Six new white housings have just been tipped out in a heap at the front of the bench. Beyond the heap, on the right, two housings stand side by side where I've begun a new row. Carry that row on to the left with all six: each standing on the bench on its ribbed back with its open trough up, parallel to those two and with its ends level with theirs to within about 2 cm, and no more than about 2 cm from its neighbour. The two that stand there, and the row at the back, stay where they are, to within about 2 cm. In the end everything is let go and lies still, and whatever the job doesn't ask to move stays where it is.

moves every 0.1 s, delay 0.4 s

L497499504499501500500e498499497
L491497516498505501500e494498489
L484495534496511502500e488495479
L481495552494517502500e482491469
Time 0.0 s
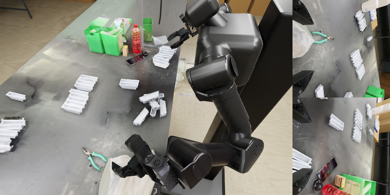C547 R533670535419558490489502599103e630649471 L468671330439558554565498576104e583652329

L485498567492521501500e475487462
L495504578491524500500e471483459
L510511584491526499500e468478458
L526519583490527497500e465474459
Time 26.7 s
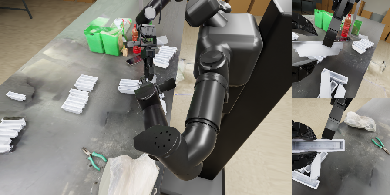C547 R499665434504579439460558571028e543578529 L494664426492551586536582455060e515600292

R501500500500500500504
hold
R496504500501501501490e499501500
R485513501504505503490e495504498
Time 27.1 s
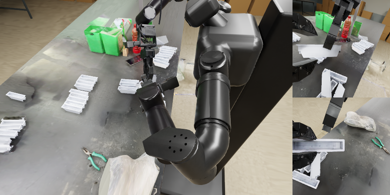C547 R499665434504579439460558571028e543578529 L495659423492551586536582455060e521597289

R472526502507509506504e490508495
R462536505510513507500e485512491
R456544511513516508490e481516488
R455548515515518508490e480520486
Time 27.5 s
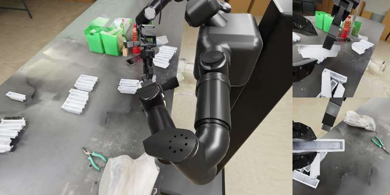C547 R497666435502580440461556573028e542578529 L496659423492551586536582455060e521597289

R460549521517520507504e479522485
R467546525518521505500e480523484
R476542527517520504500e482524484
R484536526515519503490e485522485
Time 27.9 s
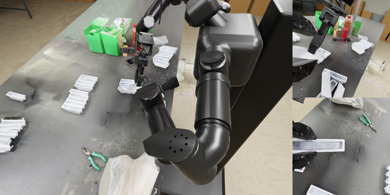C547 R480681439481588456471538588028e537583525 L496659423492551586536582455060e521597289

R493529525513517502490e489519487
R498521519510513501504e492515489
R501513511506507500500e495510493
R501505504503503500500e498504497
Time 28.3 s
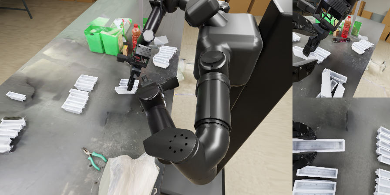C547 R466697450465593487497513599028e529591519 L496659423492551586536582455060e521597289

R500501502501501500490
hold
R499500500500500500504
hold
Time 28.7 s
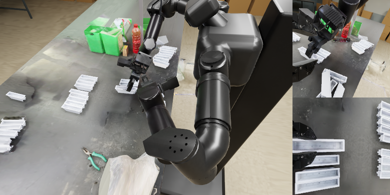C547 R465705457463593504512500599028e526596516 L496659423492551586536582455060e521597289

R499500500500500500490 L501499502501500499500e499501501
L504497505503501497500e496502502
R500500500500500500504 L509494510504501494500e493503503
L514492515506501492500e490504505
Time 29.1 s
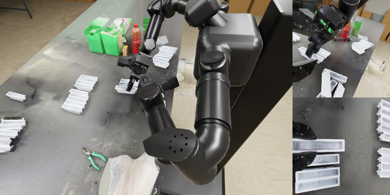C547 R465705457463593505513500599028e526597515 L496659423492551586536582455060e521597289

R500500500500500500490 L519488520508501489500e486506507
L523486523509502486500e483506509
R500500500500500500504 L525482525510502484500e481507511
L524480525511502482500e479507513
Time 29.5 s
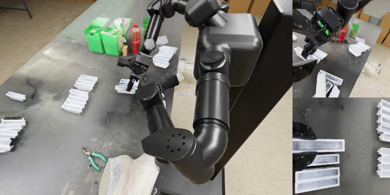C547 R465705457463593505513500599028e526597515 L498657426495547588541581459060e519598290

R500500500500500500490 L524479525510501481500e477506515
L522480525509500479500e475505517
R500500500500500500504 L522480524508500477500e474505519
L519484523507499476500e473504522
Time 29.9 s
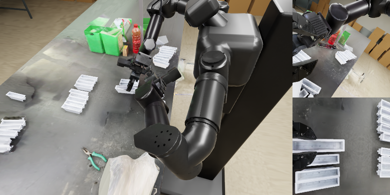C547 R465705457463593505513500599028e526597515 L507650435505534594557576469060e513600294

R500500500500500500490 L515488522504497476500e473502524
L513494521501496475500e473501526
R500500500500500500504 L510500520499496475500e473499528
L508508518496495476500e474498529
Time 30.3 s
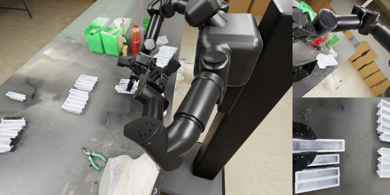C547 R465705457463593505513500599028e526597515 L515640445512518598580557479060e504602300

R500500500500500500490 L504518515493493477500e475496530
L503525512490493478500e476494532
R500500500500500500504 L501535509487492481500e478492532
L499541505485491483500e480491533
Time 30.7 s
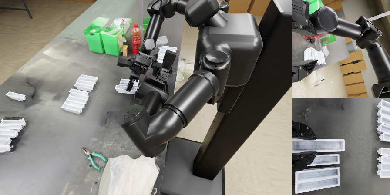C547 R465705457463593505513500599028e526597515 L518638453510513599596524487060e493602310

R500500500500500500490 L500547499482491485500e482490533
L498551492480490488500e484489532
R500500500500500500504 L497552487480490490500e486489531
L496553481479491492500e488489530
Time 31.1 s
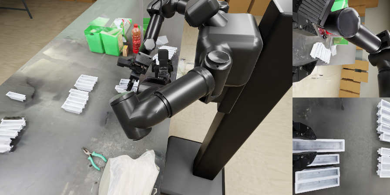C547 R465705457463593505513500599028e526597515 L517649457502526597600491500060e484600322

R500500500500500500490 L494552475479491495500e490488528
L491547472479491497500e492488527
R500500500500500500504 L491544469480492499500e494489525
L490536469482493500500e495490523
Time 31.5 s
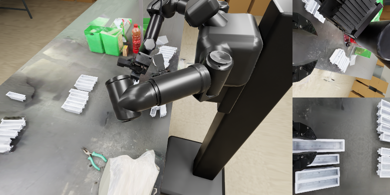C547 R465705457463593505513500599028e526597515 L515670453494552585595476521060e479596335

R500500500500500500490 L491532469483494500500e497491520
L490525473486494502500e498492517
R500500500500500500504 L491519477489495502500e498494514
L495514481492497501500e499495510
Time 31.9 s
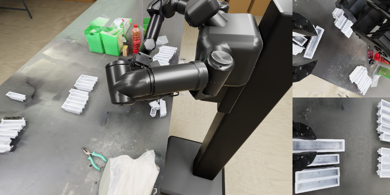C547 R465705457463593505513500599028e526597515 L511688442487575565589480540060e476592345

R500500500500500500490 L495508488495499501500e500496505
L498504494e500499502
R500500500500500500504 L499502498
hold
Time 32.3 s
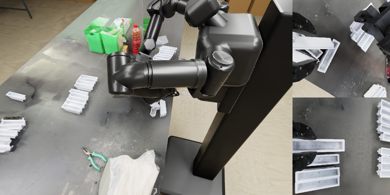C547 R465705457463593505513500599028e526597515 L508697432481585549586490551060e475589351

R500500500500500500490
hold
R500500500500500500504
R501506500 L500506499
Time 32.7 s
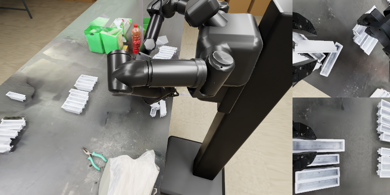C547 R465705457463593505513500599028e526597515 L507698430480586547585491551060e475588352

R502512500500499500490 L499511499498499501500
R503516501 L500514498
R503515501500499500504 L502514500499500501500
R501515501 L501514500
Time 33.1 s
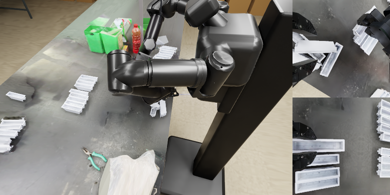C547 R465705457463593505513500599028e526597515 L507699430480586547585492551060e475589352

R500515501500500500490 L503516499
R500515500 L502516499
R501511500500500500504 L503512499
R501508500 L502509500
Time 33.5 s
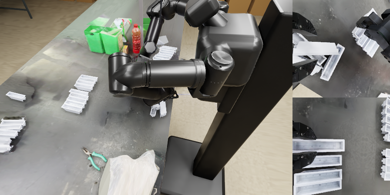C547 R466710457463593504511500599028e526599515 L506703429478587545585494552060e475592354

R499507501500500500490 L502508500
R499506500500500500514 L501506500500500499472
R500503500500500500505 L502503499500500499472
L500501499499500500478
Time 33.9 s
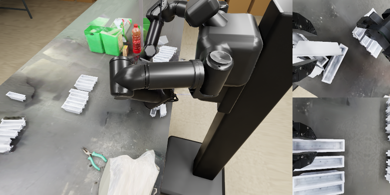C547 R466715457463593504511500599028e525602513 L506709429478587545585495552060e475597356

L501501499499500500492
L501501499500500500494
L500501499500500500494
R500489501 L500489499500500500494
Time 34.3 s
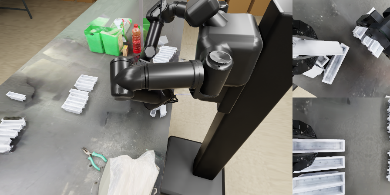C547 R466717457463593504511500599034e525603513 L507710430479587545585494552039e475598356

R500476501 L500477499500500500504
R499468498494502503507 L491471503505495497500
R499467494487504505507 L483473506510490494500
R502470494484505505522 L477477505511487493500
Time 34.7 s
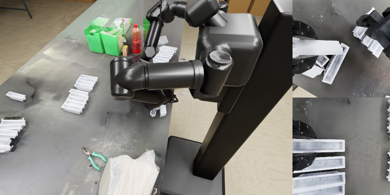C547 R466717457463593504511500599033e525603513 L507710429479587544585494552038e475598355

R502469493484506505519 L477479503510487493500
R502469493484506505514 L476479503511488493500
R502469492483505505505 L476478504511488493500
R503470493483505505500 L475479503511487493500
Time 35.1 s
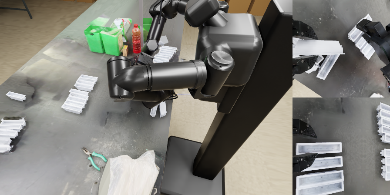C547 R467706455460591494514512598040e531599520 L504701430481585549580484558038e475592347

R503471493484506504500 L476478505511487493500
R504472492484506504500 L475479504511487493500
R504471492483505505500 L476478505511488493500
R505471493483505504500 L476478504511488493500
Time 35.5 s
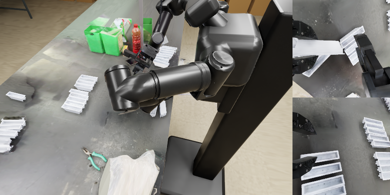C547 R467695452453586479519533592056e540598528 L497694431481580557568469566038e478590335

R505471493484506504500 L476477505512488494500
R504471492484506504500 L476478505511488493500
R505472492483505504500 L477479504511488492500
R503484496490503502500 L485485504507493497500
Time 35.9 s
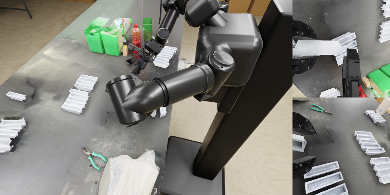C547 R468683448445575463522556580056e551599534 L488687432480574565551452571038e482590325

R502496500 L493494501502497500500
L500498501
L500497502
L500498501
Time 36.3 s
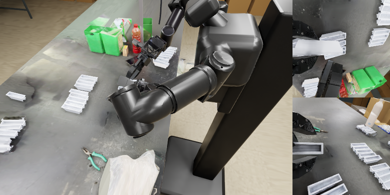C547 R469671445437560451523575562056e561600538 L479679434476565572532436569038e487591317

L499498501
hold
hold
hold
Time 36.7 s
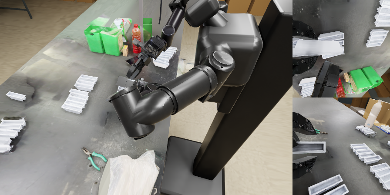C547 R470670445437559450523576561056e562600538 L478678434475565572531435569038e487591317

hold
R500501499 L500499501
R500503498 L501498502
R500504498500499501500 L501497503
R500504497 L502498503
R500505498 L501498503
R500504498500499500500 L501499502
R499504498 L502498502
R499504497 L502498503
R499504497 L502498503
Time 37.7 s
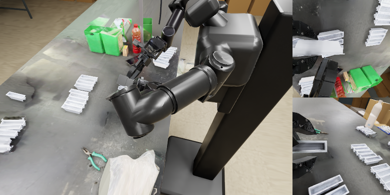C547 R470671444437559450523576561056e561601538 L478677435474564572531435569038e487591317

R498503498 L502498503
R498503498500500501487 L502499502
R499502497500500501487 L501499502
R500503498500500500468 L501500501
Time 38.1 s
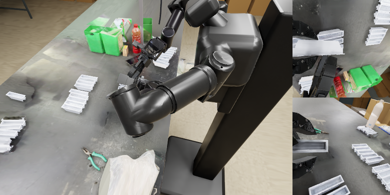C547 R470672443437559449522576561056e560601538 L479676436474564572531435569038e486591318

R499502499500499500474 L501500501
R499501500501500500482
R499500499500500500493
R499500499500500500493
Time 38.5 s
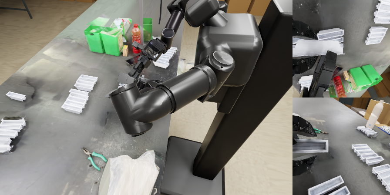C547 R469673442437559449522576561044e559602537 L479675437474564572531435569038e486591318

R500500499500500500493
hold
hold
L501499500501500500523
